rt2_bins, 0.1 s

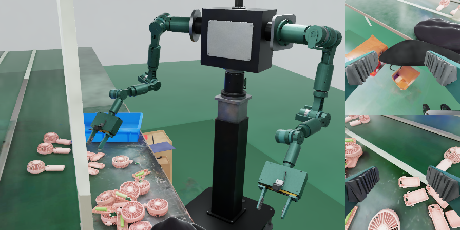R 547 -458 157, 73 2 -69, 0 -100 -2, 80. L 560 469 165, 75 1 -66, 2 -100 0, 80. Base. Camera 1624 841 911, -75 -57 -34, -60 80 0

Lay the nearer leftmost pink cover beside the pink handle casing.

0 128 128 128 128 128 128 0 128 128 128 128 128 128 0 132 128 129
